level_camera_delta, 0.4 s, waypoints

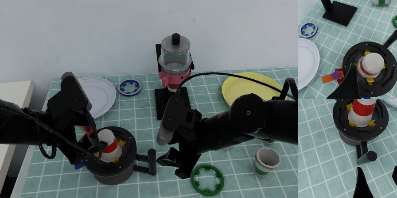R 16 465 282, -61 77 19, 28 -2 96, 45. L -135 429 307, 56 73 40, 50 8 -86, 65. Camera 586, -3 73 68, 100 4 0

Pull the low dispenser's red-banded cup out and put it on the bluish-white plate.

R470534512497494496499 L516535511489503500499
